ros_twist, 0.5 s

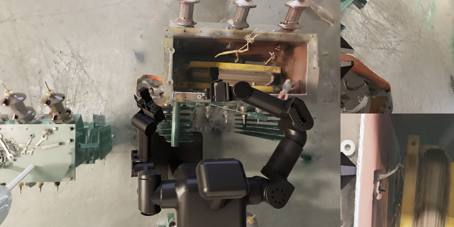R 407 -84 209, 0 1 -100, 5 -100 -1, 0. L 412 310 154, 50 54 -68, 58 -79 -20, 12. Camera 293 211 1209, 1 -9 -100, 0 -100 9

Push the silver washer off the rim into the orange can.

right_twist: {linear: {x: 0.000, y: 0.001, z: 0.003}, angular: {x: 0.00, y: 0.01, z: -0.04}}
right_gripper: {position: 0.000}
left_twist: {linear: {x: 0.000, y: 0.000, z: 0.000}, angular: {x: 0.00, y: 0.00, z: 0.00}}
left_gripper: {position: 0.000}
